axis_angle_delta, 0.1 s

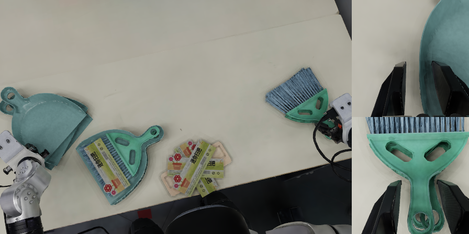R 238 -381 39, 56 20 -80, 32 -95 -1, 40. L 331 359 50, 59 33 -74, 49 -87 0, 28. Camera 88 38 937, 26 -6 -96, -23 -97 0

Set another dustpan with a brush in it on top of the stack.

right position: 0.0 0.0 -0.2; rotation: -0.67 -0.72 -0.19 0.2; gripper: 3.7
left position: -0.1 0.0 -0.5; rotation: -0.16 0.99 0.01 0.4; gripper: 2.4
